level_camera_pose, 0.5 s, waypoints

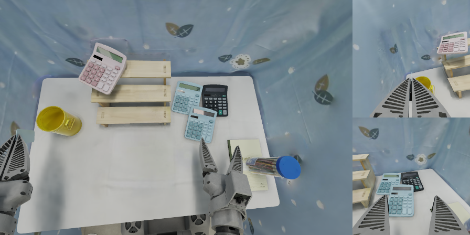R 186 506 50, 18 52 83, 98 1 -21, 112. L -387 427 50, -27 36 89, 92 36 13, 2. Camera 663, 7 96 28, 100 -8 0
R546626263518552583598501479112 L403607263473536589592536513002

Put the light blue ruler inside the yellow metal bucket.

R539648288518556581598500479118 L401603282469546583594501535000
